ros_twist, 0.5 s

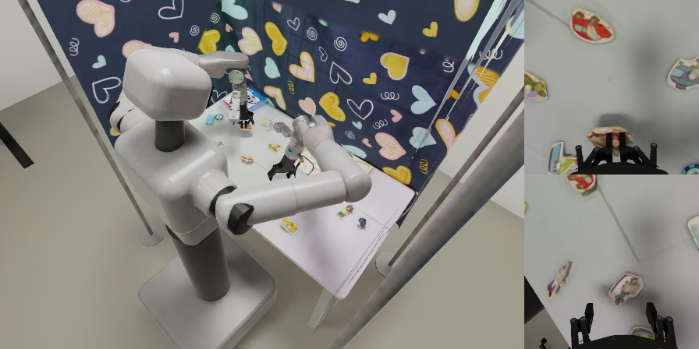R 360 -65 80, -19 20 -96, 87 -42 -26, 69. L 465 244 60, -6 -14 -99, -61 79 -7, 9. Camera -247 -557 1118, 43 42 -80, 70 -72 0

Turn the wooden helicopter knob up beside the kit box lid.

right_twist: {linear: {x: -0.004, y: 0.003, z: -0.013}, angular: {x: -0.21, y: -0.15, z: 0.51}}
right_gripper: {position: 0.070}
left_twist: {linear: {x: -0.001, y: 0.010, z: -0.021}, angular: {x: 0.22, y: -0.12, z: -0.19}}
left_gripper: {position: 0.000}
